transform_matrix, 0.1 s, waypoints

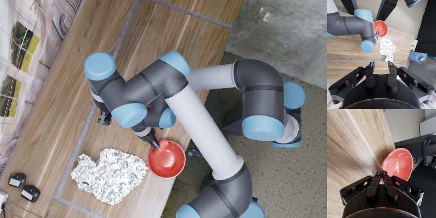R 436 120 57, -42 25 -87, -75 45 49, 7. L 594 93 457, -5 28 -96, -16 94 29, 42. Camera 383 168 1511, 5 -14 -99, -93 -36 0
right matrix: -0.514 -0.749 -0.417 0.436 -0.858 0.449 0.250 0.120 0.000 0.487 -0.874 0.057; gripper: 0.007
left matrix: -0.986 -0.160 -0.050 0.594 -0.168 0.944 0.284 0.093 0.002 0.288 -0.958 0.457; gripper: 0.042

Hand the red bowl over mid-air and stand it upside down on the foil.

right matrix: -0.633 -0.641 -0.434 0.465 -0.772 0.486 0.409 0.100 -0.051 0.594 -0.803 0.111; gripper: 0.000
left matrix: -0.986 -0.157 -0.052 0.593 -0.165 0.944 0.285 0.094 0.004 0.290 -0.957 0.458; gripper: 0.043
